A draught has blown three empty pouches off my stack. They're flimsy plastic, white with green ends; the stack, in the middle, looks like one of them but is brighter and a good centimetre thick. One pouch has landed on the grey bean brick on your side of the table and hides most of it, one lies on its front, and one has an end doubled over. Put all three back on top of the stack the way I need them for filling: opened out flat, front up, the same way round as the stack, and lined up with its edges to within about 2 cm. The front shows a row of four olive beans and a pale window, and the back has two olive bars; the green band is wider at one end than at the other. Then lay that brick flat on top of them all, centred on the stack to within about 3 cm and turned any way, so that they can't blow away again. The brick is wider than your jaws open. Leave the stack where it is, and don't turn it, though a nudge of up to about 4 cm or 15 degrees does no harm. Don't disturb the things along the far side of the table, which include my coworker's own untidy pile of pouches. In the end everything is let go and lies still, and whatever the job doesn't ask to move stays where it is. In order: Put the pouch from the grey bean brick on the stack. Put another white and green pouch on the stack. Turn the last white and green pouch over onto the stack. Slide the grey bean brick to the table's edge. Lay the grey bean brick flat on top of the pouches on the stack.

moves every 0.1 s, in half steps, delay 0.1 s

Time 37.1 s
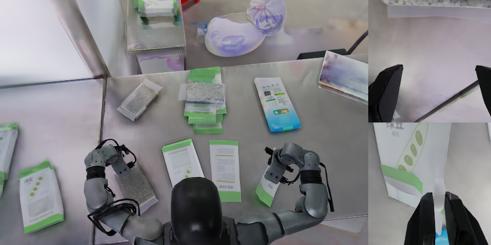C563 R581723320495599510415490552009e589679273 L429738331493596525416508447064e436685279

R490436499e493456504
R500480491495504503492
R503510489492504502492
R503502496
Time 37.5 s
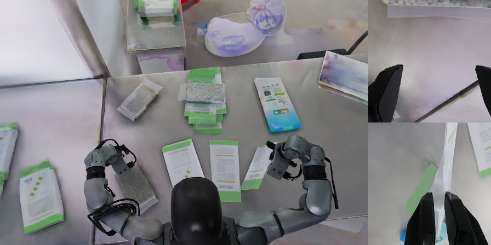C563 R579713320493599510414489550009e588672274 L429738331493596525416508447064e436685279

hold
hold
hold
hold
